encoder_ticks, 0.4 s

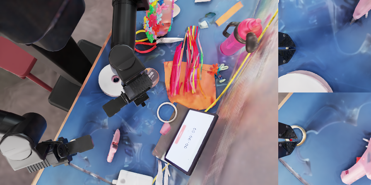R joints 48 -20 -4 -126 48 51 60, 86 -360 37, 0 0 -100, 68 -73 0, 5. L joints -15 5 -69 -85 -74 37 -81, 235 -66 18, 0 0 -100, -86 51 0, 4. Camera 296 -177 875, -8 16 -98, 91 42 0
2591,1815,2002,616,2597,2627,2729,5,1881,2106,1261,1083,1205,2469,1122,4

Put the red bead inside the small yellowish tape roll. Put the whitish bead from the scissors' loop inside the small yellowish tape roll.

2607,1790,2018,618,2571,2613,2697,2,1853,2117,1220,1079,1245,2503,1131,2
